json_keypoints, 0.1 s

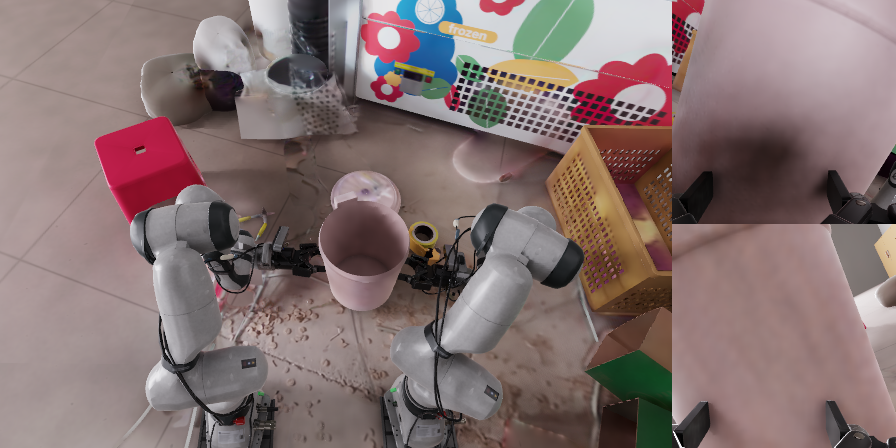R 367 -230 152, 21 97 8, 88 -15 -46, 89. L 401 -8 143, -12 -99 7, -90 14 42, 89. Camera -186 2 1274, 54 -3 -84, -3 -100 2
{"right": {"points": [342.4, -347.4, 142.7, 319.6, -222.2, 177.0, 415.4, -238.7, 127.2]}, "left": {"points": [415.0, 110.8, 135.1, 352.1, -0.7, 166.6, 449.8, -15.5, 120.2]}}

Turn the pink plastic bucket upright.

{"right": {"points": [343.4, -318.4, 133.4, 312.7, -194.9, 167.8, 411.0, -205.8, 121.5]}, "left": {"points": [403.0, 85.5, 136.2, 332.8, -20.7, 170.4, 429.1, -43.1, 123.9]}}
